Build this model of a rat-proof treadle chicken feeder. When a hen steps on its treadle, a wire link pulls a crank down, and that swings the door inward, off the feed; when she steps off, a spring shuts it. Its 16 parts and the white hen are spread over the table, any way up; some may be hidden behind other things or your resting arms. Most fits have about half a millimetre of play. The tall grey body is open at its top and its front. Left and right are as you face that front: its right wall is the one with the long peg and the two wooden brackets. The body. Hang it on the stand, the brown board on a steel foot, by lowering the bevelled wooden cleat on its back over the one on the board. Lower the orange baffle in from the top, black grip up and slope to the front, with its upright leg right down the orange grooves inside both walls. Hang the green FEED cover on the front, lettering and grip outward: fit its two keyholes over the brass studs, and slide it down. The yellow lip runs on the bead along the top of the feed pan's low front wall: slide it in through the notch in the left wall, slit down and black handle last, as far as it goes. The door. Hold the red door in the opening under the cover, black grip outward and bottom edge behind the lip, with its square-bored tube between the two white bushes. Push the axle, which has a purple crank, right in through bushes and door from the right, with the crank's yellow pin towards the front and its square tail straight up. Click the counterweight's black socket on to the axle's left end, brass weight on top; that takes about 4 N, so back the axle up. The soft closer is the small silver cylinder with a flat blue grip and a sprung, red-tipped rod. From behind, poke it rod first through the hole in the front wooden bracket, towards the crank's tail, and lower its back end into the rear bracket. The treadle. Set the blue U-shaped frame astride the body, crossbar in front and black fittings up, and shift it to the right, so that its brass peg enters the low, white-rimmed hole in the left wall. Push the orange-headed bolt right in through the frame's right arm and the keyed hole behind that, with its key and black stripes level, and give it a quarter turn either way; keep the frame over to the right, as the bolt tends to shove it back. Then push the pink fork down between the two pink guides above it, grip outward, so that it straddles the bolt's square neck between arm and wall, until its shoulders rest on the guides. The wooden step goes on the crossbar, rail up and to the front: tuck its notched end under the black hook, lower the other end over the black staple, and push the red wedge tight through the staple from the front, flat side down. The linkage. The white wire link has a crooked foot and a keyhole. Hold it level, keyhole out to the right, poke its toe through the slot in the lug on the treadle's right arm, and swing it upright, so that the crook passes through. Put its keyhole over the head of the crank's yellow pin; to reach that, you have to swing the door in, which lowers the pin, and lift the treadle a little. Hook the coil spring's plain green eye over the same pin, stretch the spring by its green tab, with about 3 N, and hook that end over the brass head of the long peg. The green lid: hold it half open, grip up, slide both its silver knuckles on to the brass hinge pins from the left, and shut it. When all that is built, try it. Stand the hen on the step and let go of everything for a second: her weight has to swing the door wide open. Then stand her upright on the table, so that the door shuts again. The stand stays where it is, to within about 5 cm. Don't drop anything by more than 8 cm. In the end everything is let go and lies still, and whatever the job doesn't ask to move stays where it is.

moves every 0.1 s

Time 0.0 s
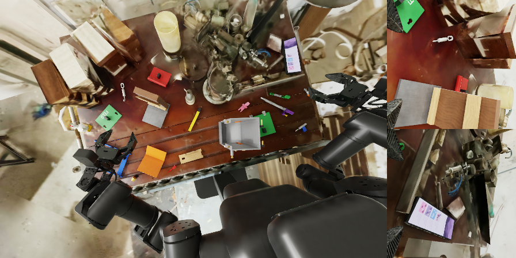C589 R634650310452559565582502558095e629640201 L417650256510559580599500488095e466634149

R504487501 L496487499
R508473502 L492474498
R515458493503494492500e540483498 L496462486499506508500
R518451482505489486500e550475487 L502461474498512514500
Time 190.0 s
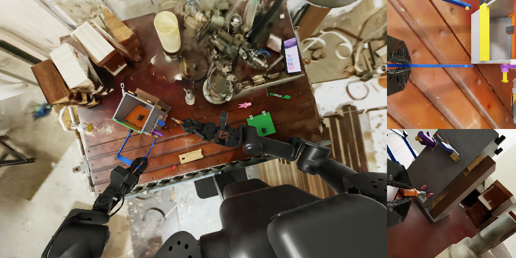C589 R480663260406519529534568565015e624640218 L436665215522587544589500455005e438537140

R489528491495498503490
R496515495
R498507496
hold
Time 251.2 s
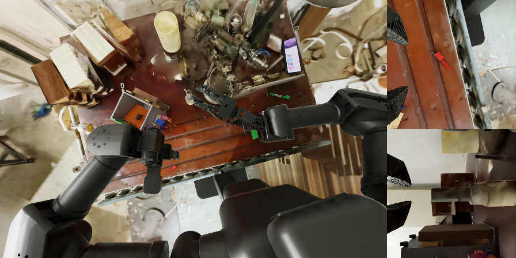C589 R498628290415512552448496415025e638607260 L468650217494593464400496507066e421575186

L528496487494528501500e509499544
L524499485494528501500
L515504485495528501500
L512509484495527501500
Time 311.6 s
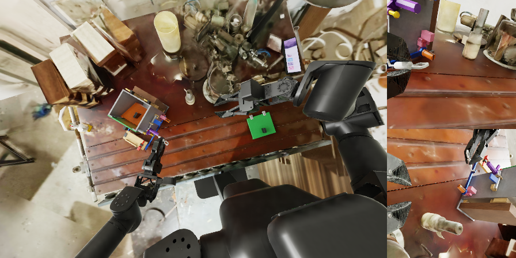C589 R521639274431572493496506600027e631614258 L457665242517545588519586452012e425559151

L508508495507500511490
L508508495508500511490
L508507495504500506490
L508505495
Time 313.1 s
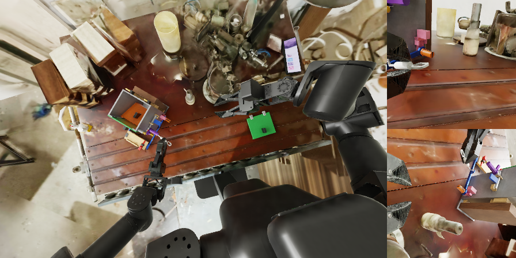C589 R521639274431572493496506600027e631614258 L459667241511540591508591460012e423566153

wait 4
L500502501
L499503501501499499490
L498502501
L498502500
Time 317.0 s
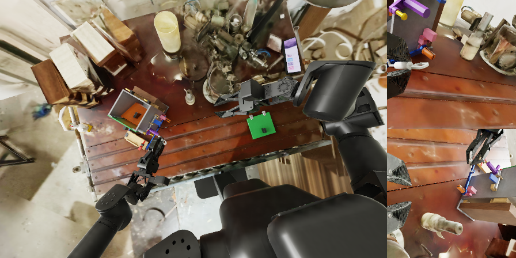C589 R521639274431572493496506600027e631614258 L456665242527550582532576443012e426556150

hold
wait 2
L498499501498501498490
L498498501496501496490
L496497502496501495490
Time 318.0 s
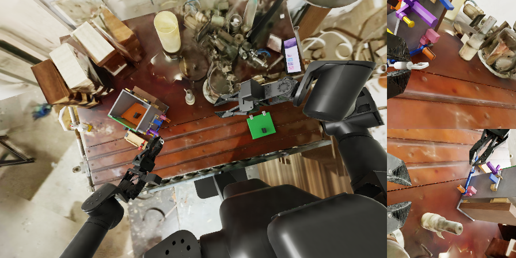C589 R521639274431572493496506600027e631614258 L455663243535554576540565436012e426556150

L498497502496500494490
L499497501496501494490
L498498502496501495490
L498498502496501495490
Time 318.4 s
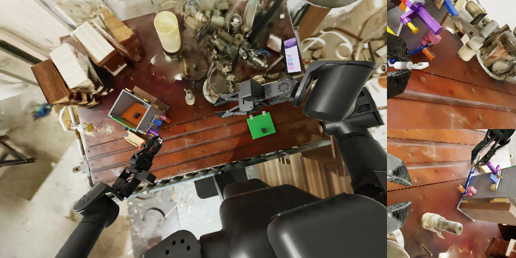C589 R521639274431572493496506600027e631614258 L454662243540555573544558431012e426556151

L498498502496501495490
L499499501498500497490
hold
L502501499
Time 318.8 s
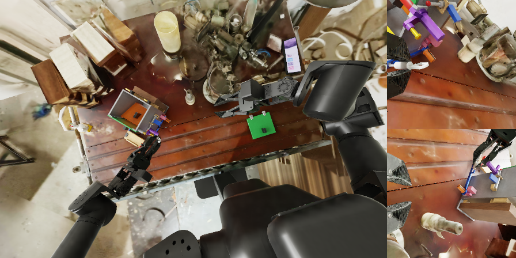C589 R521639274431572493496506600027e631614258 L453662244542556571546555430012e425556151

L502501499
L502501499
L502501499
L502501499
L502501499
L502501499
L502501499
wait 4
L499498500497500496490
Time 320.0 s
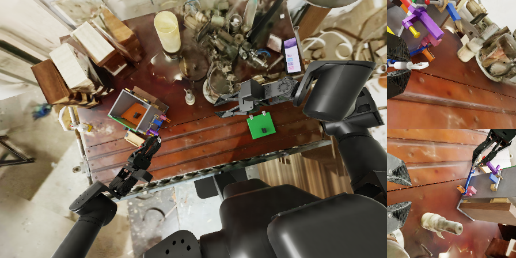C589 R521639274431572493496506600027e631614258 L454662244543556571547553429012e425556151

L498496501494501493490
L495494503494501493490
L495494503495501492490
L496494503494501493490
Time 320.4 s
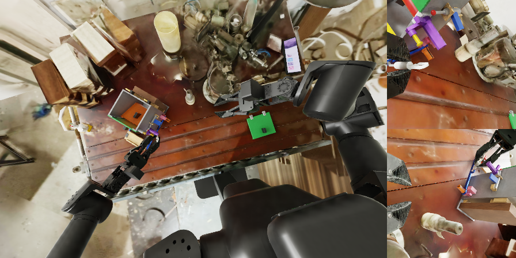C589 R521639274431572493496506600027e631614258 L453660244551556565552540425012e425558153

L496494504493500494490
L497493505492500494490
L497493505492500494490
L497493505492500494490
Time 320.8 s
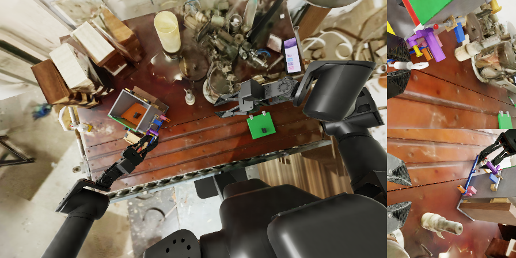C589 R521639274431572493496506600027e631614258 L453658245556559558556525421012e424558154

L497493505492500494490
L498495504496500497490
L499498503
L500499502
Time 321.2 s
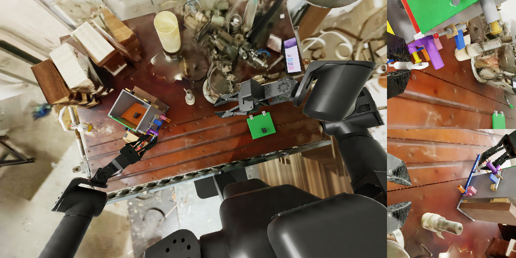C589 R521639274431572493496506600027e631614258 L452657246559559555557518420012e424558154

L500498502
L499498502
L499498502
L500497502
L500497502
L500497502
L499497502
L499497501
L500498501
L500498501
L500498501
L499498501
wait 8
L500499501500500499490
L499499501499500498490
L499500502498500496490
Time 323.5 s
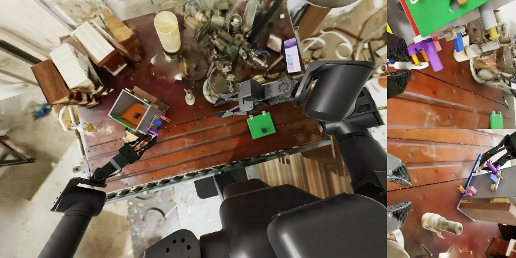C589 R521639274431572493496506600027e631614258 L452656246560559554557516420012e424558154

L499500502497500495490
L498501502497500495490
L498501502497500495490
L499501501498500497490
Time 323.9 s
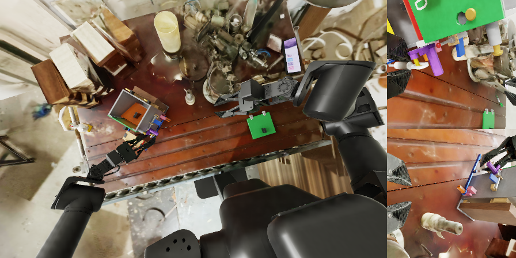C589 R521639274431572493496506600027e631614258 L451656247564556552558509419012e423561156

hold
L500500500
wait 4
L499501501498500498490
L499501502497500495490
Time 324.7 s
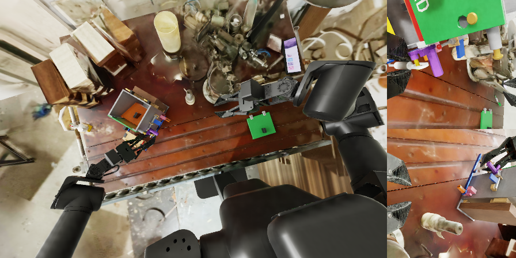C589 R521639274431572493496506600027e631614258 L451656247566556551558505419012e423561156

L498503503497500495490
L500500500500500500490
L500500500500500500490
hold
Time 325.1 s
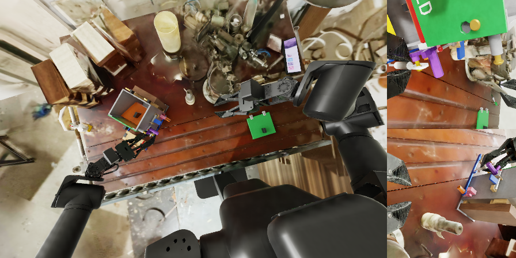C589 R521639274431572493496506600027e631614258 L451656247567554550558503419012e423562157

hold
hold
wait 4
L499501501498499499490
L498501502496498498490
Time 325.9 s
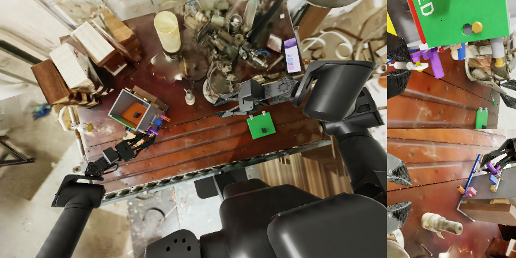C589 R521639274431572493496506600027e631614258 L451656247568554549558501419012e423563157

L498503502496499499490
L500500500500500500490
L500500500500500500490
hold
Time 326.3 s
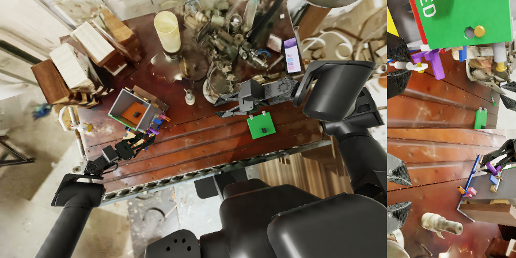C589 R521639274431572493496506600027e631614258 L451656247568555548558499419012e423563157

hold
hold
hold
L500500498500500500514
L501500497500500500507
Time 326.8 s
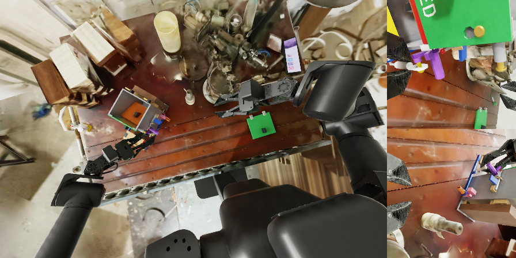C589 R521639274431572493496506600027e631614258 L451656247568555548558498419015e423563157

L500500498
hold
hold
hold
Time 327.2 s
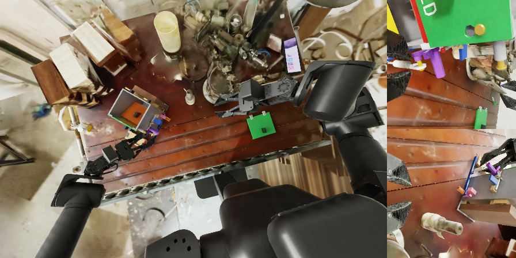C589 R521639274431572493496506600027e631613258 L451656247568555548558498419018e423562157

R507488508500501499527 L496496497
R513476516499502497527 L491492493
R522467527500504495521 L485490489
R531465535501504494509 L482488487
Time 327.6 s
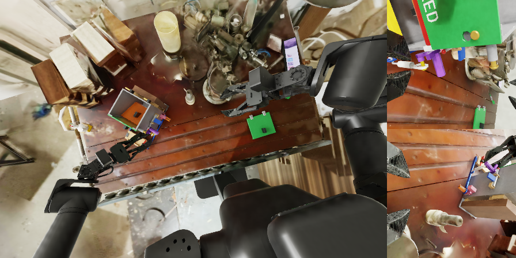C589 R527631279435575492498509600052e633605263 L447652244569554548558499419018e423560155

R541473537502505493500 L485490489
R545482529502505493500 L489493491
R555496522501505492500e545460488 L495497494
R563505520500505492500e552459477 L498500497
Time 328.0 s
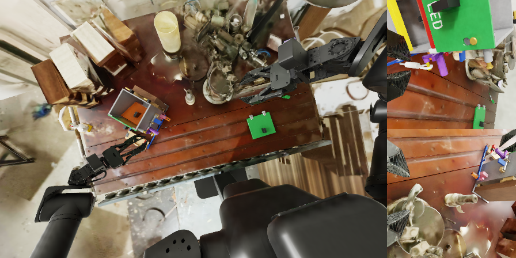C589 R545625289442581496504508600054e646589263 L443650241568555549559499419018e424558154

R570516515500505491500
R569522509500505491500
R568529501499505492500
R568532498499505492500
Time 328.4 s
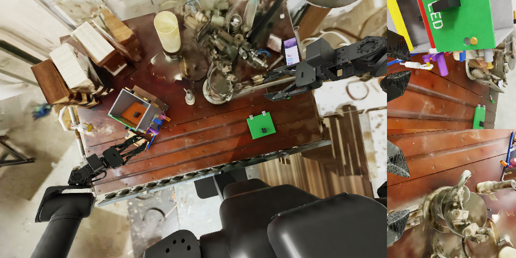C589 R571633293450587499510507599054e664578249 L443650241568555549559499419018e424558154

R568536495498505492500
R566537493498504492500
R566539492498504492500
R565538492498505492500
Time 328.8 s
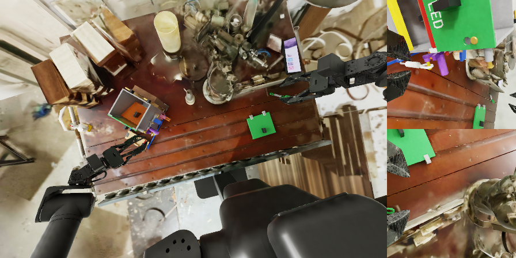C589 R596647292458591501516506599054e674569233 L443650241568555548559499419018e424558154

R566540497497506490500
R564541502497506489500
R543533508497505491500
R526524514498504493500
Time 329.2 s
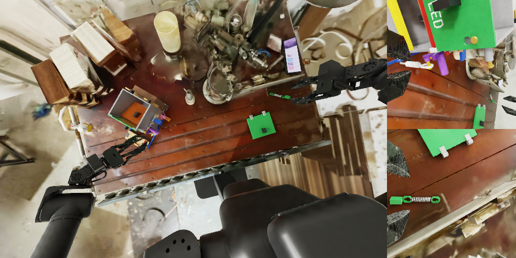C589 R617660295471596502523505597054e676566229 L443650241568555548558499419018e424558154

R508512511499502497500
R501505502
hold
hold
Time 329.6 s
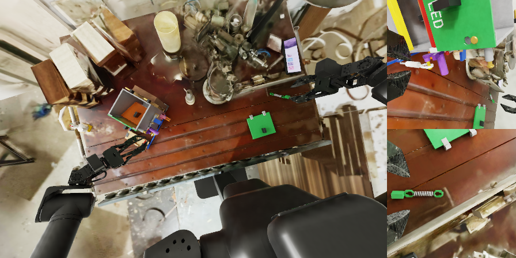C589 R618662297473596502525505597054e675569231 L443650241568555548558499419018e424558154

hold
R498510500499500500482
R495520500499500500482
R494524499499500500486
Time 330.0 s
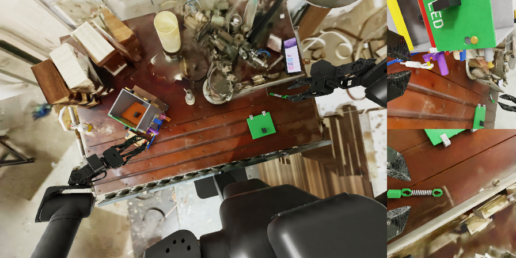C589 R617667297473596501525506597040e674571233 L443650241568555548558499419018e424558154

R494523498499500501494
R495519499
R496516498
R496511499
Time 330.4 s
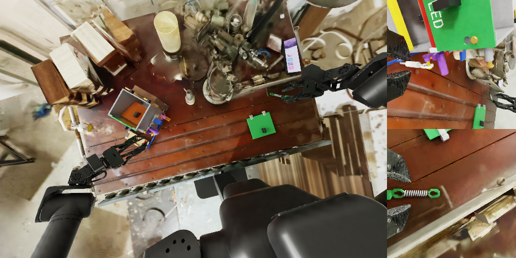C589 R615674297472596501525506597037e673575235 L443650241568555548558499419018e424558154

R497509499
R499505500
R500502499
hold
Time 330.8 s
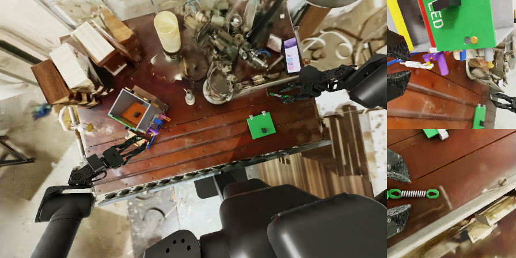C589 R615675297472596501525506597037e673576235 L443650241568555548558499419018e424558154

hold
R500501500499500500463
R500501500499500500463
R500500500500500500473
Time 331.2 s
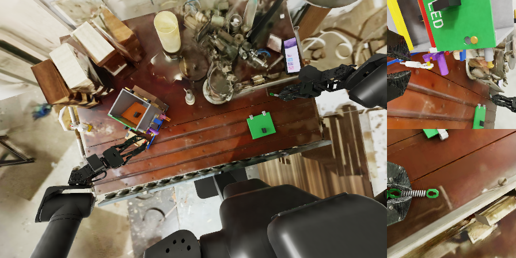C589 R615675297472596500525507597010e673576235 L443650241568555548558499419018e424558154

R501500500500500500490
R501500500500500500490
R500500500500500500490
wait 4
R501491500 L506491489500500498533
R501482500 L512482477501501495533
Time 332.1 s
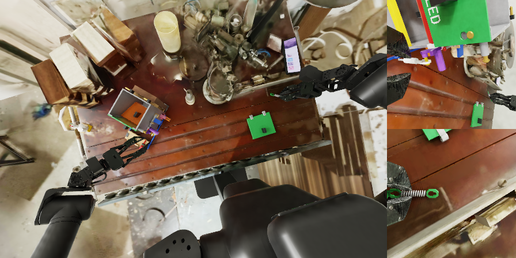C589 R615674296472596500525507597010e673575235 L445647238570553548558498418033e425555153

R494464503504492502490 L521468475502501492525
R487452505507484504490 L528458478502501491510
R479450507510479505490 L532450494502502491500
R472454506512476505490 L532448508502502490500
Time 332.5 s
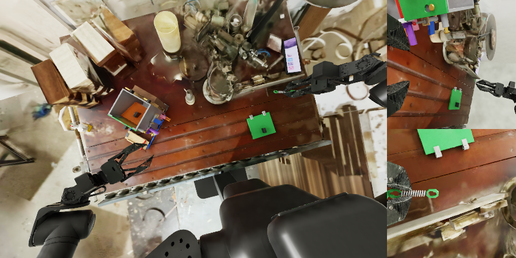C589 R607656297466594501500499600010e675569231 L457630232577542548555493417050e430546148

R466458502513474505490 L533449521503502491500
R464460501513474505490 L532453528502502492500e505485504
R462462500514475504490 L533455534503502492500e500491509
R460463500515475504490 L533460535502503492500
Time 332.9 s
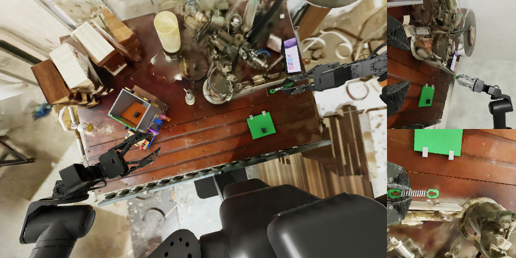C589 R593641297459591505465479591010e675567231 L469611245583530548553489416050e431541148

R458464499516475503490 L534463538502502492500
R459466499517476502490 L536464540502502492500
R458467498517475502490 L538466539502503491500
R458467498518476502490 L540467539503503491500
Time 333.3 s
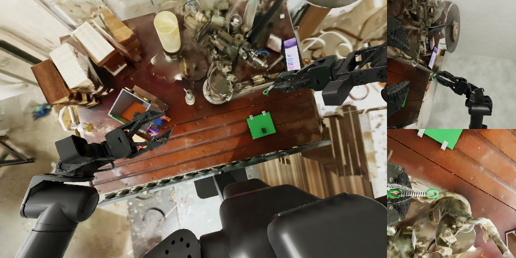C589 R576628296453588511437459566010e674570235 L483597261587519546549485414050e427547154

R459468499519477501490 L542468538503502491500
R460469498520477500490 L544468535503502491500
R461469497520478500490 L545470530503503491500
R462470497521479499490e485522522 L544471527503503491500
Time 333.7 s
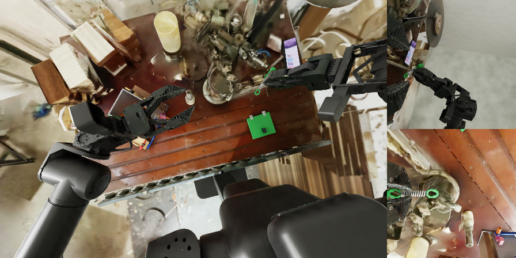C589 R561616295450584520421446529010e669575242 L501585275589507544545482412050e421564164

R464471497522479499490e483523523 L544471522503502490500
R463473494521479499490 L545470519504502489500
R467474495521481498490 L539475512503502491500
R468472496522481498490 L531480507502502493500
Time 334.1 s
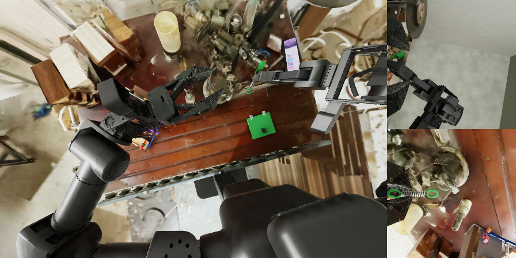C589 R548606293445578530417446487010e662582251 L517576282590494542540479411050e421583176

R471474495523482497490 L516489503501501497500
R473474496524482497490 L506496500
R476475494524482496490 Le501506501
R478475495524483495490 Le501506501
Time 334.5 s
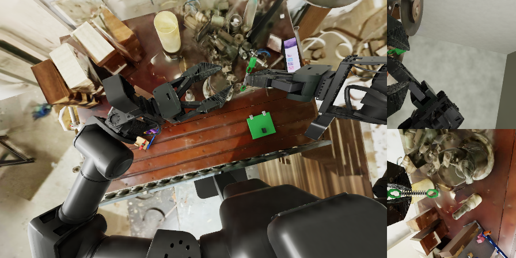C589 R538597292440569541422461450010e655582259 L520574282591492541539480410050e422586179

R481475494524484495490
R483475494524484495490e482497516
R487476493524485493490e484495514
R489476493524485493490
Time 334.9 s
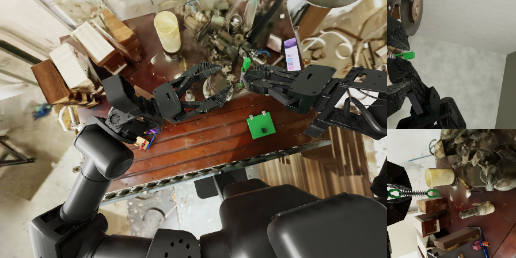C589 R533589289435559548435490425010e649580264 L520574282591492541539479410050e422587179

R494480493520488494490
R498484494515492496490
R499490497508496498490
R499495499503499499490
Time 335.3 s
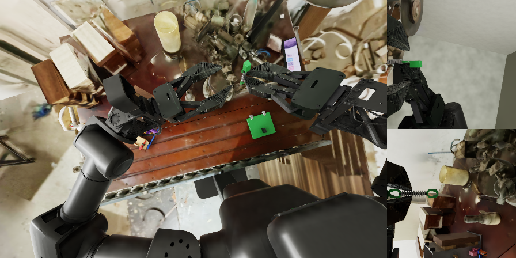C589 R532584287433554552442506419010e647577266 L520574282591492542539479410050e422587179

hold
hold
hold
hold
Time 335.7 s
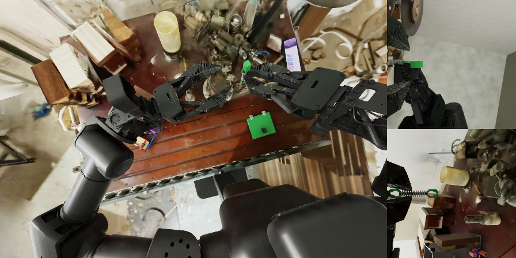C589 R532584287433554552442507419010e647577266 L520574282591492542539479410050e422588180

L509500505500499499475
L518499509500498499475
L522497508500500499480
L520496508500500499492
